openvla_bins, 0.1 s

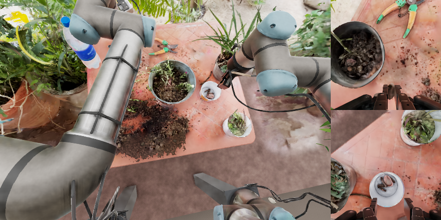R 245 -123 665, -8 26 96, -48 84 -26, 48. L -207 -307 698, -7 14 99, 57 82 -7, 14. Camera 773, 8 -25 -96

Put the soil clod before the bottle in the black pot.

128 128 128 128 128 128 140 126 118 129 130 127 121 1
